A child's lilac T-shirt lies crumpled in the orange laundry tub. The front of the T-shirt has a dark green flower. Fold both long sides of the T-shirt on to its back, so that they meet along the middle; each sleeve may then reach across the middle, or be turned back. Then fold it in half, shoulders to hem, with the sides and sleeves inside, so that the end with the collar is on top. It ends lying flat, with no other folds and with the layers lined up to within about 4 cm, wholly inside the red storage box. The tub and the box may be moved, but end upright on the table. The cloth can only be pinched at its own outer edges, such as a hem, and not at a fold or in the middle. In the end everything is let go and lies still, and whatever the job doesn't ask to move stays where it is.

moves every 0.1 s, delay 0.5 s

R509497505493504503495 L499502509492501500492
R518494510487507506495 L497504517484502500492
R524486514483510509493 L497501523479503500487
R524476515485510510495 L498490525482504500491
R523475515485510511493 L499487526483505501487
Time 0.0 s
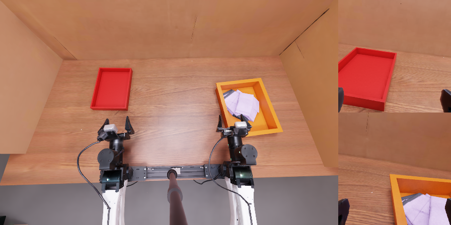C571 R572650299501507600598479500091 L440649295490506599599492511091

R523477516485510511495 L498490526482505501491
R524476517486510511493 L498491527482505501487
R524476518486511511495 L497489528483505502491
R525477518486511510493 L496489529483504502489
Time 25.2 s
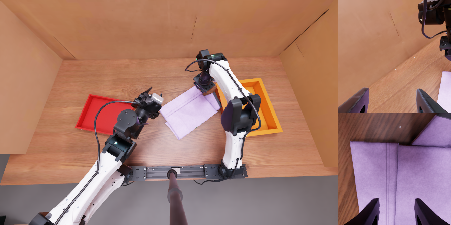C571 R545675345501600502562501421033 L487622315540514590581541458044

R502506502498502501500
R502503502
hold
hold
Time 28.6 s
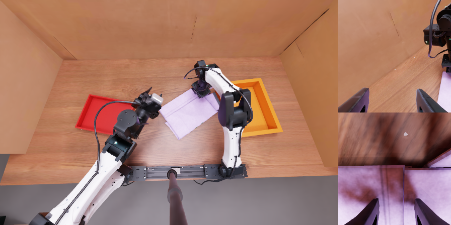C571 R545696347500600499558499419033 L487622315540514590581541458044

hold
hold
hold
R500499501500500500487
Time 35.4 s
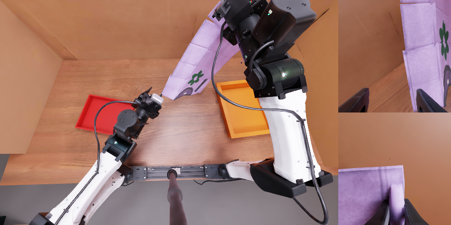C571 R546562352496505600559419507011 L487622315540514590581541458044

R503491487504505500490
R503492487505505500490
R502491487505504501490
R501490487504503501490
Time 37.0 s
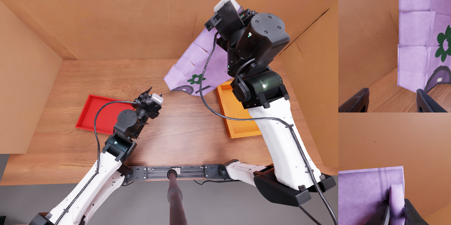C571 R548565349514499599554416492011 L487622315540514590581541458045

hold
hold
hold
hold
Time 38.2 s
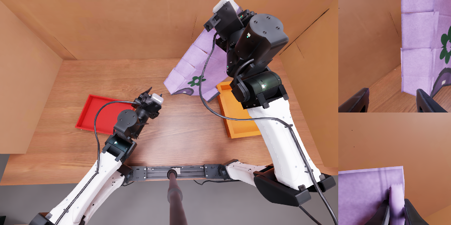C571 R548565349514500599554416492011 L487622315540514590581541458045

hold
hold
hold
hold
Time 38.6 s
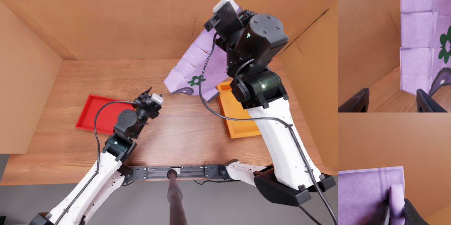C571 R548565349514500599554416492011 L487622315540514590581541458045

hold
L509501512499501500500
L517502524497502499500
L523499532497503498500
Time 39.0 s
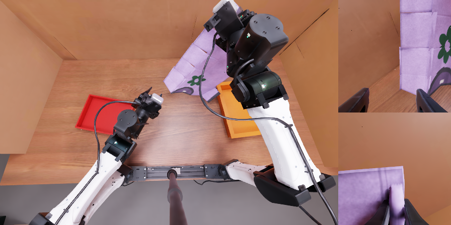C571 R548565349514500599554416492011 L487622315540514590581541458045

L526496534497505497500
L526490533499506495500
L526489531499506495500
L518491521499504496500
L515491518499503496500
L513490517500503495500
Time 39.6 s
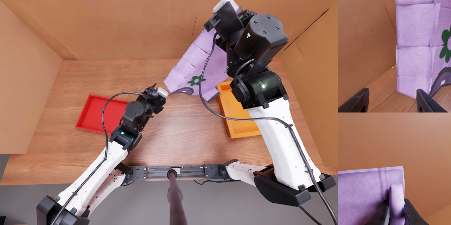C571 R548565349514500599554416492011 L491626323541519589579541455045

L513491518500503496500
L511493515499503496500
L509491513500503496500
L507491511500502496500
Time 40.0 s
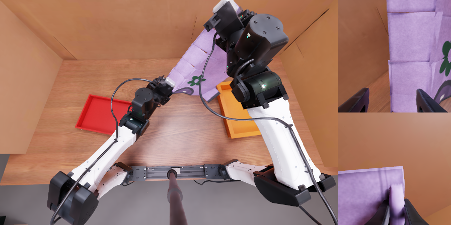C571 R548565349514500599554416492011 L499626332545521587578538450045

L506492510500502497500
L505492510500501497500
L505491511500501497500
L505492511500501497500
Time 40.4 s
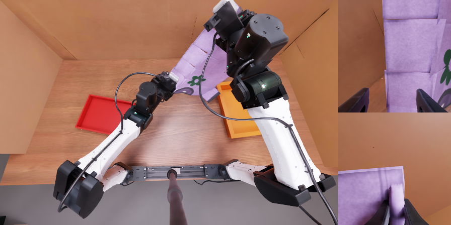C571 R548565349514500599554416492011 L503626336548521585577536448045

L504493508
L502494506
L500493504
L500492504
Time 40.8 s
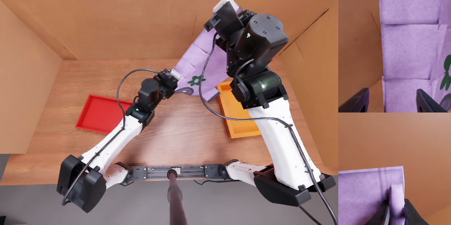C571 R548565349514500599554416492011 L505626339549521585577535447045

L500492504
L500493504
L500494503
L500498502
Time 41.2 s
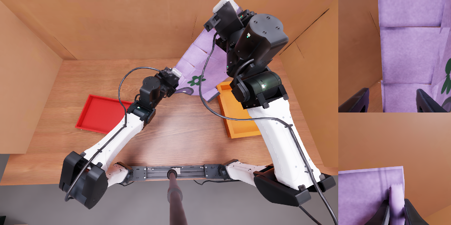C571 R548565349514500599554416492011 L506626340549521584577535446045

hold
hold
hold
hold
hold
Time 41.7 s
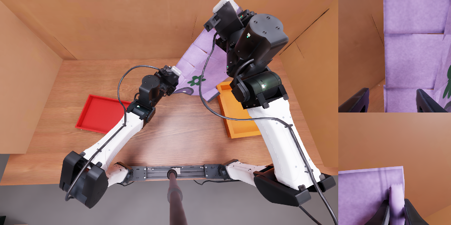C571 R548565349514500599554416492011 L506624341550520584577534446045

L504501508
L507501515499501500500
L508503517
L506503514499502500500
L505503510
L505502508
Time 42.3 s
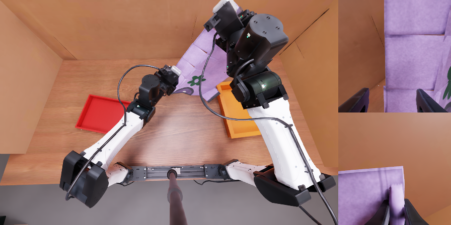C571 R548565349514500599554416492011 L506624342550520584577533446045

L505503507
L505503507
L504503505
L504502505
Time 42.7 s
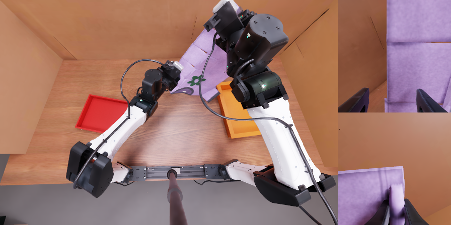C571 R548565349514500599554416492011 L508625347551520584577533445045

L505501505
L504501504500500500492
L503502501500500500492
L502501500500500500495
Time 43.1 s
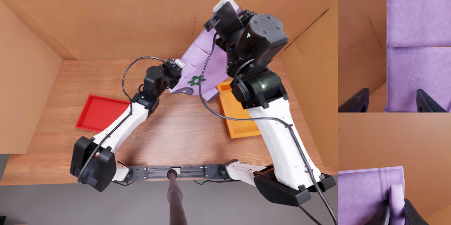C571 R548565349514500599554416492011 L509626350552520583577532444045

hold
hold
hold
hold
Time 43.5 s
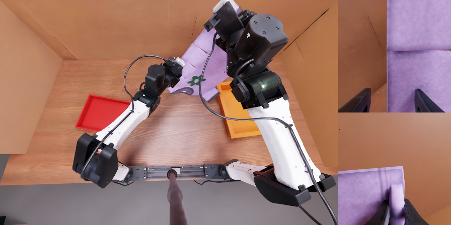C571 R548565349514500599554416492011 L510626352552521583577532444039

hold
hold
hold
hold
L499500500500500500493
L499500500500500500493
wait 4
L500500500500500500485
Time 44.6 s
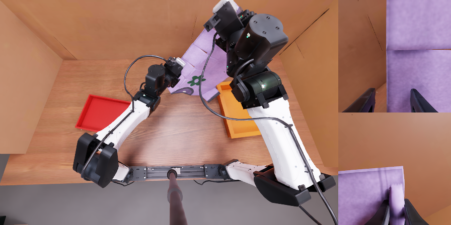C571 R548565349514500599554416492011 L510626352552521583577532444032

L500500499500500500485
L500500499500500500493
hold
hold
hold
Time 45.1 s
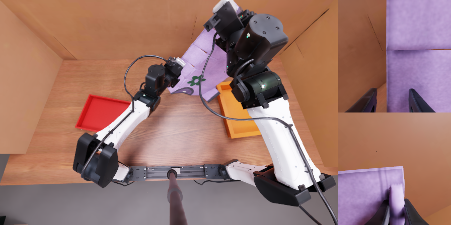C571 R548565349514500599554416492011 L510626352552521583577532444026

L500500500500500500485
L500500500500500501485
L500500500500500501490
L500500500500500500490
L500500500500500500490
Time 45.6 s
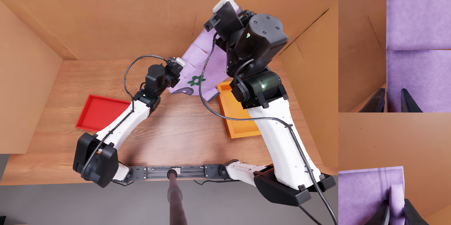C571 R548565349514500599554416492011 L510626352552521583577532444016

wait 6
R502487510502499504490 L492479508503497505490
R502475519503497508490 L484458516506494511490
R503463524506495512490 L479437522511492514490
R506456523508494514490 L473430526514490516490
R506461521508493514490 L473444526513490517490
R504470520508493514490 L475458526511490517490
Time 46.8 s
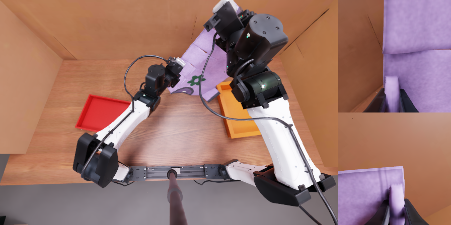C571 R548565349514500599554416492011 L510626352552522583576532444011

R503480518506493512490 L479472523508492516490
R503488520505493513490 L478475524507491518490
R504492523506492514490 L477473526508489519490
R504494517505494511490 L480478520507491516490
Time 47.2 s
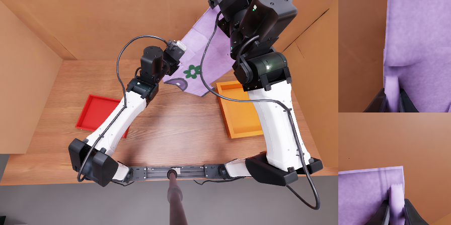C571 R548557358512497599562422491011 L506607357544520588575545452011

R504500520504493513490 L480482522507490518490
R504503522504492514490 L479483525507489520490
R506509525502492516490 L479486529507487522490
R506515525499492515490 L480492526506487521490
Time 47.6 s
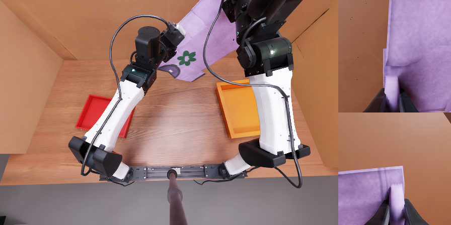C571 R548552365507493599571431490011 L500595365534518592570560462011

R504514521498493513490 L482496522505489519490
R503508515499494511490 L484499517504490516490
R503502510500495510490 L486499514503492513490
R504499507500496508490 L488500512502493511490
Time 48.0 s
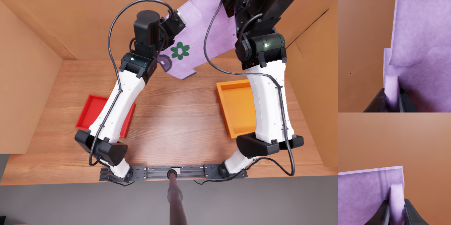C571 R549554373503490599580440492011 L496588372523515596562574473011

R506499506500497507490 L490500510502494509490
R506501506499497505490 L490501509501495508490
R506501504499498504490 L492502508500495506490
R505500504500498504490 L492501508500496505490
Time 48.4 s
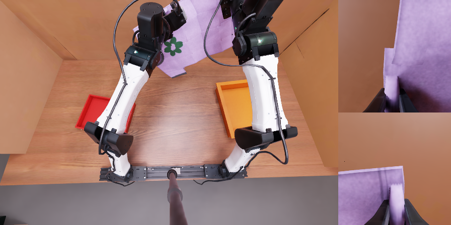C571 R550562380498495600587450499011 L493586378512513598550585483011

R505500504500498504490 L492501507501496505490
R506502506499498504490 L493502507501496506490
R507501505499499503490 L493502507501496505490
R506499503 L494502506501497503490
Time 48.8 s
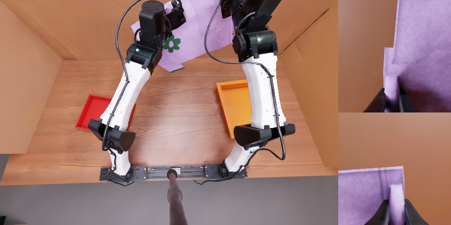C571 R550564383496496600589455502011 L492586380507511599544589486011

R506495500 L494501504500498502490
R506493499 L495500503
R506493499 L495500503
R506494499 L495501503
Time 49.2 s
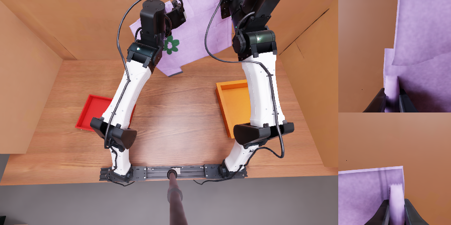C571 R550566384495498600591458504011 L491586382505511599541590488011

R505495499 L496503503
R503498500 L496503503
L498501501
hold
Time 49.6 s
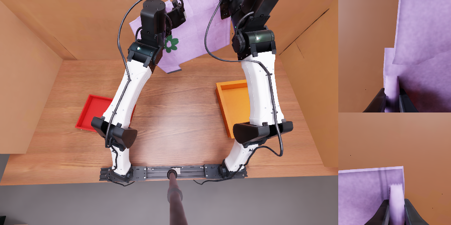C571 R550567385495498600591459504011 L491585382504511599540591489011

hold
hold
hold
hold
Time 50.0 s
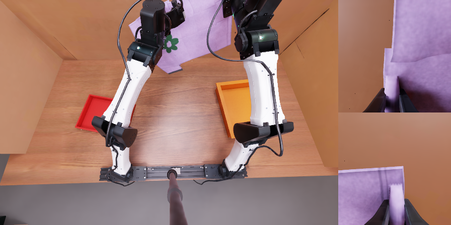C571 R551565384494497600591460504011 L490586383503511599539591489011

hold
hold
hold
hold
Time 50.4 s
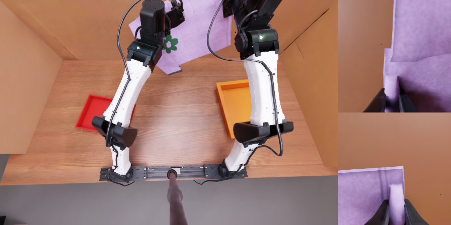C571 R551565385494498600591460504011 L490586383502511599539591489011

hold
hold
hold
hold
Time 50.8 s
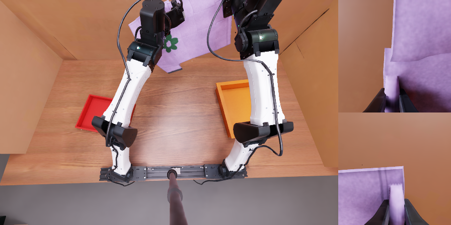C571 R551565385494498600591460504011 L490586383502511599539591489011

hold
hold
hold
hold
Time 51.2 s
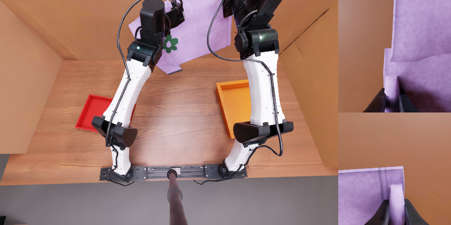C571 R551565385494498600591460504011 L490586383502511599539591489011

hold
hold
hold
hold
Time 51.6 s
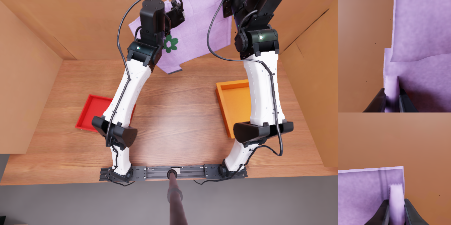C571 R551565385494498600591460504011 L490586383502511599539591489011

hold
hold
hold
hold
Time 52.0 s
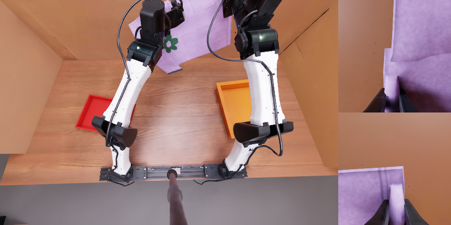C571 R551565385494498600591460504011 L490586383502511599539591489011

hold
hold
hold
hold
